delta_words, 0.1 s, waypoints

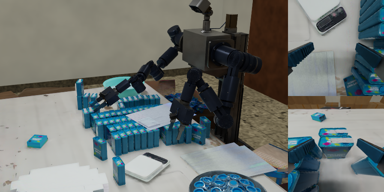R -309 753 1859, -80 53 -29, -34 0 94, 92. L 152 730 1460, -28 95 -10, -32 0 95, 91. Camera 864, 0 34 94, 100 0 0

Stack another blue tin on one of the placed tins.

R left 2 down 4 near 1 tipaway 0 open 1 L right 0 tipaway 0 close 1
